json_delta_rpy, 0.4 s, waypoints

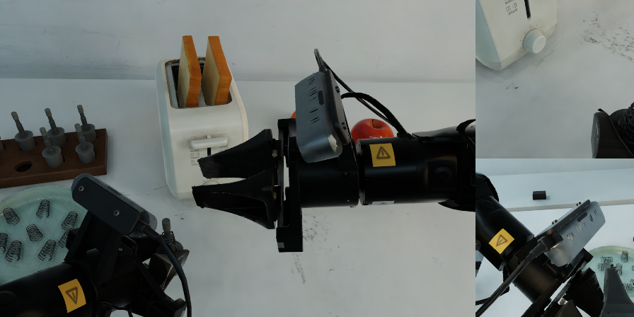R 272 45 246, 9 98 -19, 100 -9 0, 29. L 274 96 127, 68 -50 -54, -59 -80 0, 26. Camera 19 29 507, 73 -2 -68, -1 -100 2

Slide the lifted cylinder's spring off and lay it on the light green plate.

{"right": {"position": {"x": -2.0, "y": 0.0, "z": -42.0}, "rotation": {"roll": 0.4, "pitch": 0.5, "yaw": -0.6}, "grip": 0.30}, "left": {"position": {"x": 2.0, "y": 0.0, "z": 10.0}, "rotation": {"roll": -1.2, "pitch": -1.2, "yaw": 0.1}, "grip": 0.00}}
